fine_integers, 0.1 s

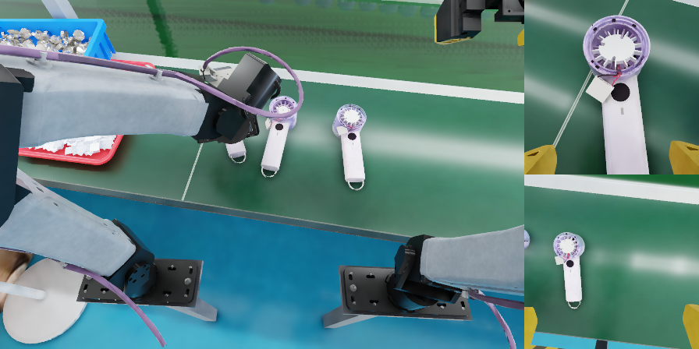R 270 -275 309, 46 0 -89, 0 -100 0, 93. L 308 103 84, 66 21 -72, 28 -96 -2, 68. Camera -90 -3 549, 51 4 -86, 4 -100 -2
27046,-27455,30877,-30495,27,-7477,9300,30794,10251,8443,-27756,-3887,-11046,6752

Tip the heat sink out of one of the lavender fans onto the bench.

27045,-27454,30878,-30495,27,-7477,9300,31187,10042,7827,-27245,-4496,-11578,6693
